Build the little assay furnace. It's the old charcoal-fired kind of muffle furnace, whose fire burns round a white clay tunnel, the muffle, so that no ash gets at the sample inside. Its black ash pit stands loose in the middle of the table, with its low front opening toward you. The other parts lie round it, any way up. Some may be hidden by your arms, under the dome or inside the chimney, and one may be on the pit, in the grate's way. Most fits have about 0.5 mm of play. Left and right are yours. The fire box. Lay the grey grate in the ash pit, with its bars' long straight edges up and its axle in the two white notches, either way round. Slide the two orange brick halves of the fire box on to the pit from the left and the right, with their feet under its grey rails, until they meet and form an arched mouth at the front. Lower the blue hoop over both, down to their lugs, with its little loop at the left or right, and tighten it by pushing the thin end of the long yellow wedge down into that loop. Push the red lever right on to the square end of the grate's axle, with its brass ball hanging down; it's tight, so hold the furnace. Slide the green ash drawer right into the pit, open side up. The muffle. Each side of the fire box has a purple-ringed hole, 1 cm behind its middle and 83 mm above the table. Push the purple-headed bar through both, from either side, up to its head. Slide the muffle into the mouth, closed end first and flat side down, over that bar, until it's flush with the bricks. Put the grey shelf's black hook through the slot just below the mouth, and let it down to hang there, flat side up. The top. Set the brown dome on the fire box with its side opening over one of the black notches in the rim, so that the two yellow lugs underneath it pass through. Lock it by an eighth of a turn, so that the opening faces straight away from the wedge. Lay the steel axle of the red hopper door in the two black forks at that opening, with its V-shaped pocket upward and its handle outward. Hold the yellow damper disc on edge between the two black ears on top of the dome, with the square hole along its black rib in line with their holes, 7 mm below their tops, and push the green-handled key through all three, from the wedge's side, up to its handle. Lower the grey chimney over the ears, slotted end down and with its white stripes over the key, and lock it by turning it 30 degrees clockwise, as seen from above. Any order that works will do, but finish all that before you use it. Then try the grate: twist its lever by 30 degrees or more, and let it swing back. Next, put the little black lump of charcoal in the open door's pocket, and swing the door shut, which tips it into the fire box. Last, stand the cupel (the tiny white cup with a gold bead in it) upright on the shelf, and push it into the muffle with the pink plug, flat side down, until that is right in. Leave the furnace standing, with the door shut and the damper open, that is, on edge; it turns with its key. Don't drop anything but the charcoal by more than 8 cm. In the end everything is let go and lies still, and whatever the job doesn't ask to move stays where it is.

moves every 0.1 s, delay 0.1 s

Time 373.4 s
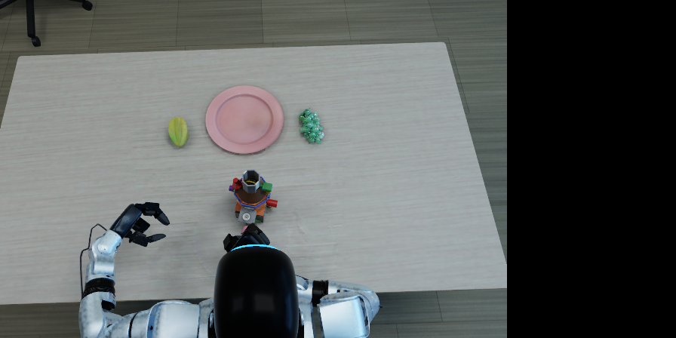C567 R492743304486594532406477526013e554719266 L440733308587547484517503599022e423700250

R495496502
R495495502
R494494502e497499507
R495494502
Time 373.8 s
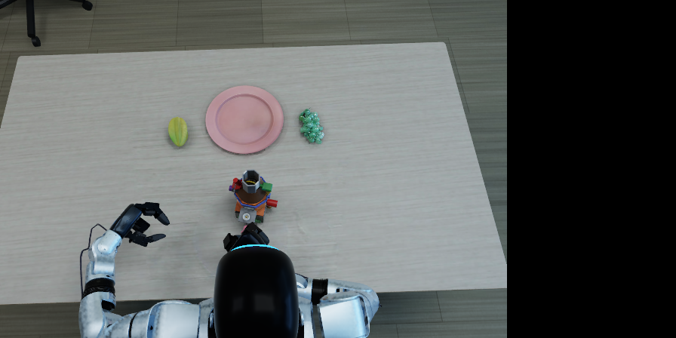C567 R491743305486593533406477525013e554719267 L440733308587547484517503599022e423700250

R497497500
hold
hold
hold
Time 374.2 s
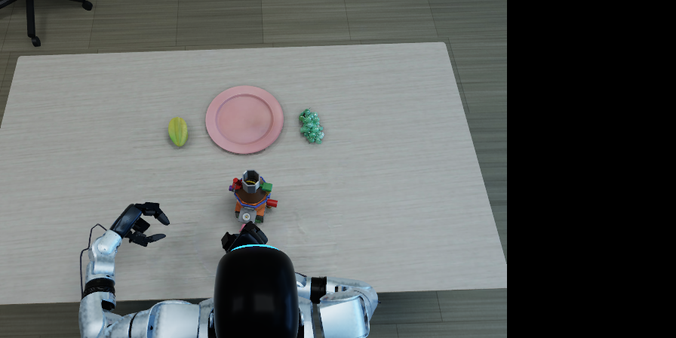C567 R491742305485593533406476525013e554719268 L440733308587547484517503599022e423700250

R498499501
R497498503500501501490
R498498506
R500500507
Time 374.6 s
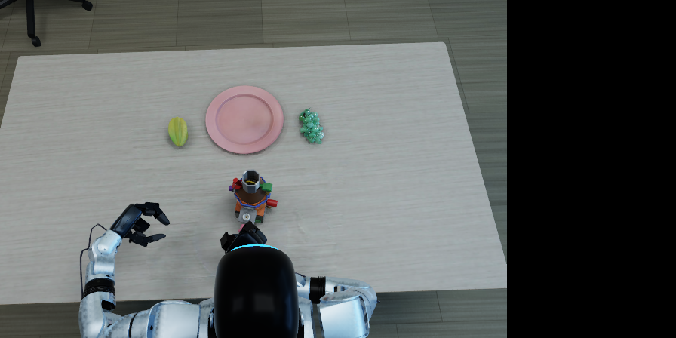C567 R490742305484593533406475525013e553719269 L440733308587547484517503599022e423700250

R502500509e501495514
R502500509e502494516
R502501509
R503503508
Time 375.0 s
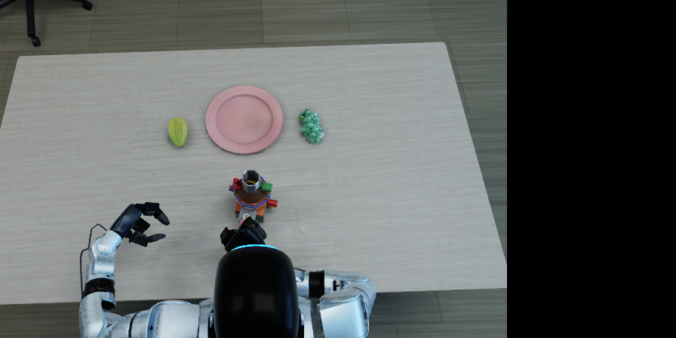C567 R490742308484593533407475525013e553718272 L440733308587547484517503599022e423700250

R503501510
R503500511
R504499512
R504499513e502494511
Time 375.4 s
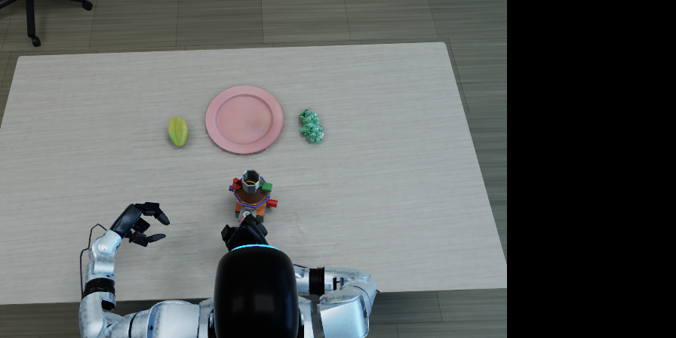C567 R490742311484593533407475525013e553717275 L440733308587547484517503599022e423700250

R503499513e502493512
R503500512
R504502510
R504500512
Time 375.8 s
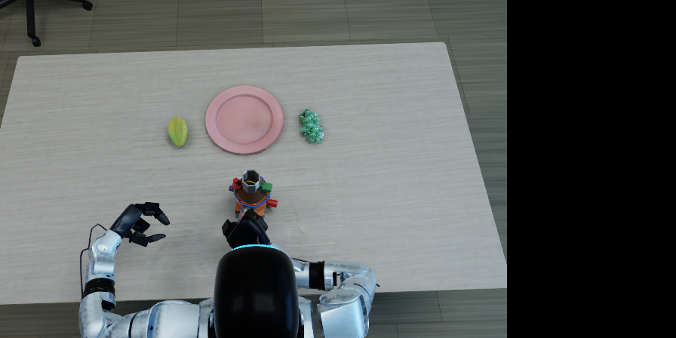C567 R491742313483593532407475525013e553715277 L440733308587547484517503599023e423700250

R504500510
R504500508
R503500505
R503500505
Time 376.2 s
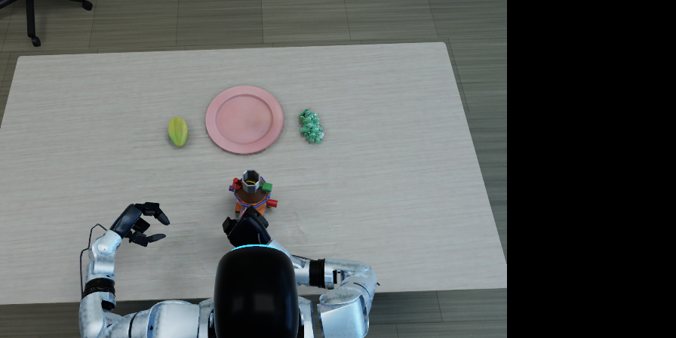C567 R491742314483593533407474525013e553715277 L440733308587547484517503599023e423700250

R503500505
R503500505
R502500504
R502500502
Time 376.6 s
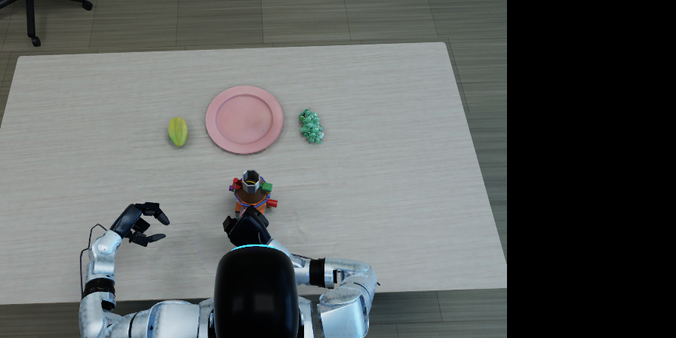C567 R491742315484593533407475525013e553715278 L440733308587547484517503599023e423700250

hold
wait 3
R500500501
R501500502
R501500503
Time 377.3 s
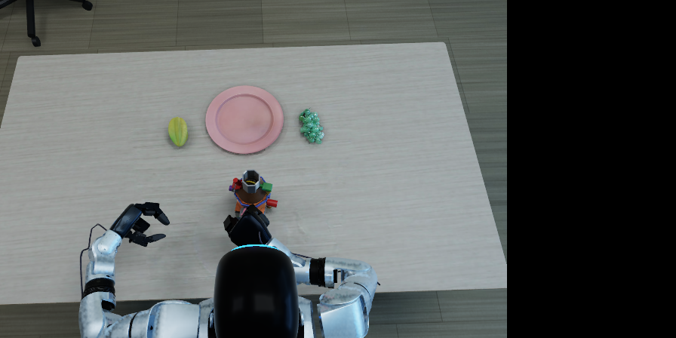C567 R492742316484593533407475526013e554715278 L440733308587547484517503599023e423700250

R501500504
R501500504
R501500504
R501500504
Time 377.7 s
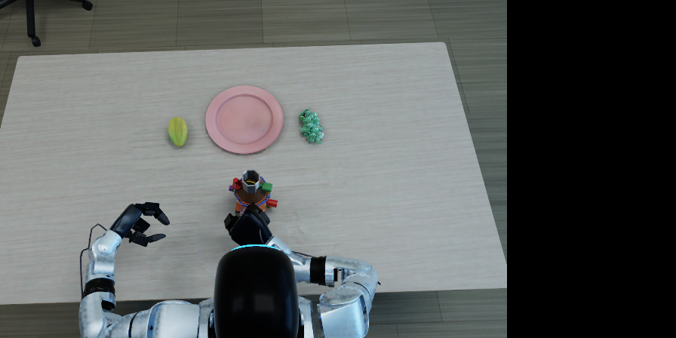C567 R492742317484593533407475526013e554714278 L440733308587547484517503599023e423700250

R501500504
R501500505
R501500506
R501501507
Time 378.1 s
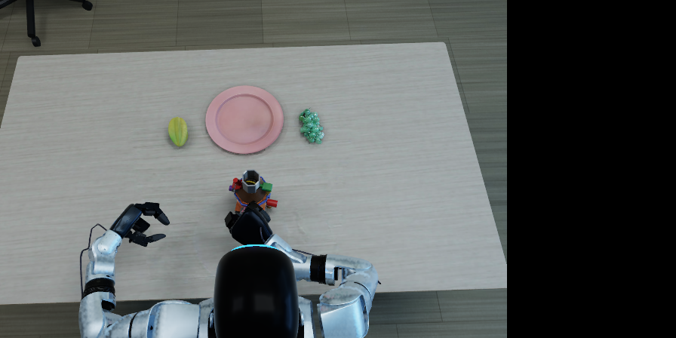C567 R492742318484593533407475526013e554714279 L440733308587547484517503599023e423700250

R501501506
R501500506
R501500506
R501500505
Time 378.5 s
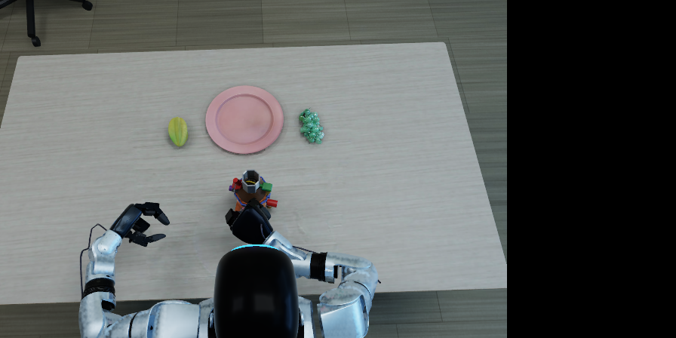C567 R492742320484593533407475526013e554714280 L440733308587547484517503599023e423700250

R501500503
hold
hold
hold
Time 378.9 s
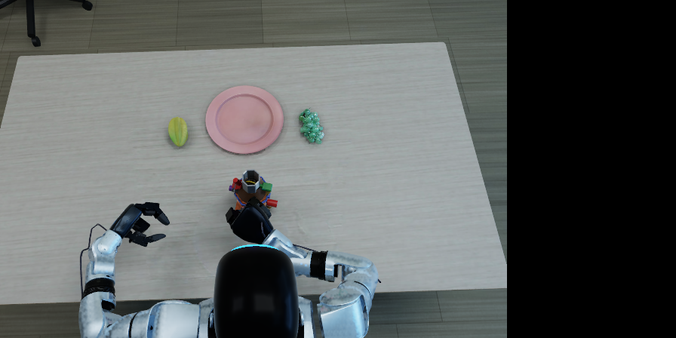C567 R493742321484593533407475525013e554713280 L440733308587547484517503599023e423700250

R500500502
R500500502
hold
R500500502500500500514
R500500501500500500513
R501500501500500500510
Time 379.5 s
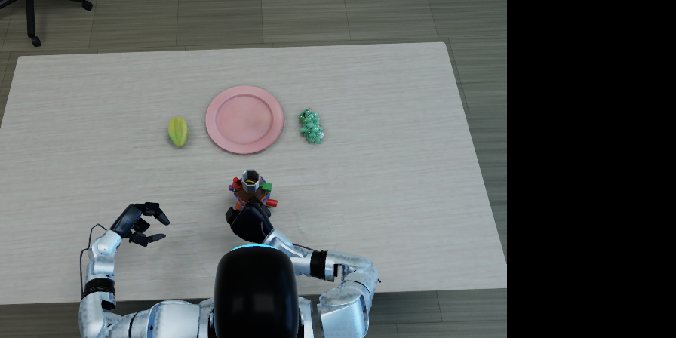C567 R493742321484593533407475525014e554713280 L440733308587547484517503599023e423700250

R500499500500500500506
R499498499501500500506
R499498499501500500505
R500489496501499500505
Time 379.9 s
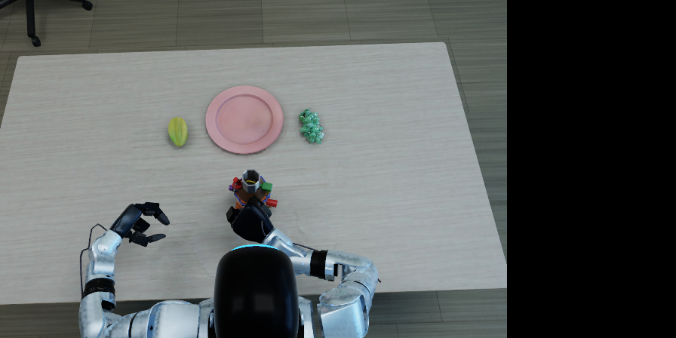C567 R493742321485593533407476526016e555713280 L440733308587547484517503599023e423700250

R502480492500499501505
R520474485495502505505
R536472479489504510505
R553476476483508515505
